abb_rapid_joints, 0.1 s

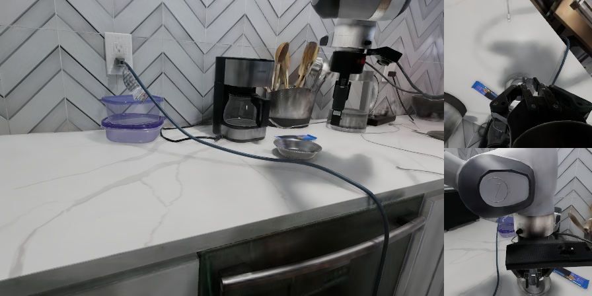R joints -12 2 -21 -116 3 119 -68, 478 -300 118, 0 2 -100, -54 84 1, 21. Camera 52 334 250, 79 -53 -31, -54 -84 6
MoveAbsJ [-12.2,1.9,-20.8,-116.1,3.3,118.8,-67.8], vmax, fine, tool0;
g_MoveTo 21.2;

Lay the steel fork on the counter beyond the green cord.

MoveAbsJ [-9.6,-7.7,-18.0,-127.5,6.8,125.4,-64.2], vmax, fine, tool0;
g_MoveTo 0.0;
